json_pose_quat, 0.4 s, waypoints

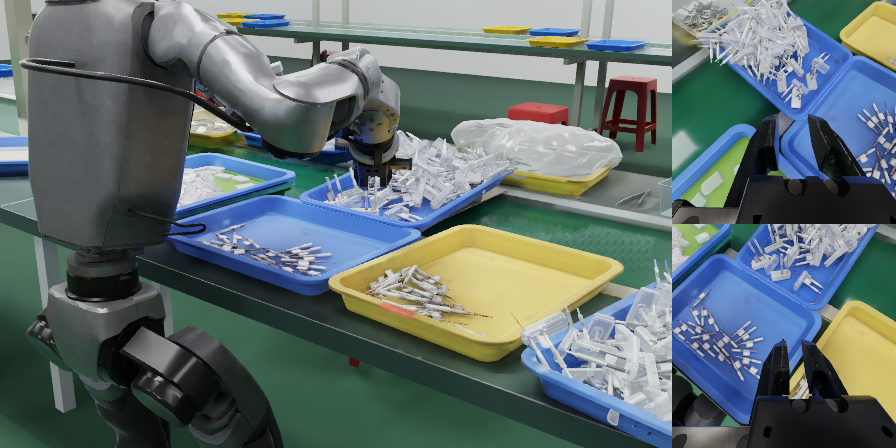R 236 -214 119, 54 39 -74, 58 -81 0, 16. L 339 51 130, 50 -58 -65, -76 -66 1, 31. Camera -565 -816 395, 73 61 -32, 64 -77 0
{"right": {"position": [0.236, -0.214, 0.119], "rotation": [0.112, -0.888, -0.285, -0.342], "gripper": 0.016}, "left": {"position": [0.339, 0.051, 0.130], "rotation": [0.177, 0.827, -0.376, 0.380], "gripper": 0.031}}

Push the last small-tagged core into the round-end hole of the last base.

{"done": true}
